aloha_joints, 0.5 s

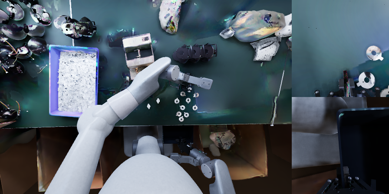R joints -74 8 10 -117 -60 -24 43, -30 -182 -59, 10 42 -90, 99 0 11, 3. L joints -44 -9 72 -49 -1 19 -52, 334 -234 13, -17 -62 -76, -96 27 0, 8. Camera 329 2 734, -9 1 -100, -2 -100 -1
[-0.765, -0.164, 1.251, -0.852, -0.025, 0.329, -0.914, 0.11, -1.283, 0.148, 0.167, -2.043, -1.053, -0.417, 0.751, 0.04]

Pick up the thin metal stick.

[-0.652, -0.034, 1.292, -1.162, -0.007, 0.486, -0.850, 0.00, -1.283, 0.148, 0.167, -2.043, -1.053, -0.417, 0.751, 0.00]
